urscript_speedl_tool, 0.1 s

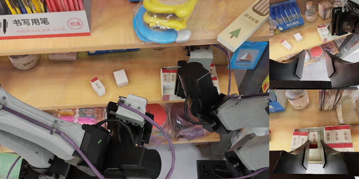R 120 810 517, -7 43 90, 100 8 4, 28. L -16 735 375, 30 16 94, 95 5 -31, 53. Camera 853, -3 86 51, 100 3 0

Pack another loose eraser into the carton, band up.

speedl(in_tool([0.013, 0.001, -0.008, -0.01, -0.02, 0.00]), a=5) # right
rq_move(156) # right
speedl(in_tool([0.002, -0.081, 0.253, 1.04, -0.38, -0.77]), a=5) # left
rq_move(58) # left
